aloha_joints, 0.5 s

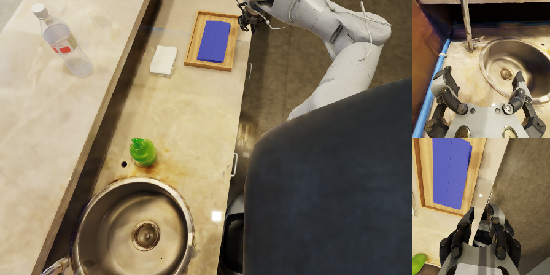R joints -159 -29 170 -82 -6 40 68, 138 -782 139, 8 -33 -94, -97 -24 0, 29. L joints 128 -67 -89 -135 71 6 -11, 347 231 131, 94 -17 -28, -17 -98 4, 121. Camera 213 -2 844, 4 -38 -92, -99 -12 0
[2.237, -1.169, -1.556, -2.364, 1.247, 0.113, -0.193, 1.00, -2.768, -0.508, 2.973, -1.427, -0.098, 0.706, 1.190, 0.24]

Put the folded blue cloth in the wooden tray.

done
